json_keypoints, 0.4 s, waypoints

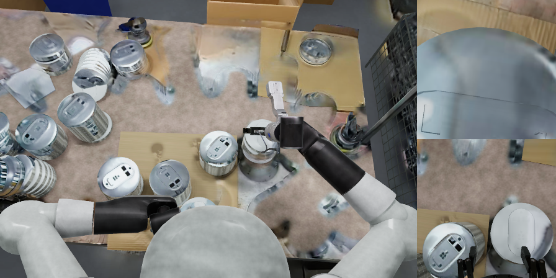R 526 -181 190, 44 16 -88, 5 -99 -16, 68. L 228 81 29, 4 -9 -100, -97 -24 -2, 69. Camera 61 11 1204, 39 -3 -92, -2 -100 2
{"right": {"points": [473.5, -200.8, 295.8, 523.7, -137.4, 196.7, 528.4, -224.6, 182.8]}, "left": {"points": [223.1, 92.1, 148.5, 184.6, 70.8, 28.3, 270.7, 91.9, 29.7]}}

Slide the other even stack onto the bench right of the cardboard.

{"right": {"points": [473.4, -200.8, 295.8, 523.8, -137.1, 196.9, 528.6, -225.1, 182.9]}, "left": {"points": [240.7, 49.0, 149.9, 205.0, 29.9, 28.5, 292.0, 47.2, 32.7]}}
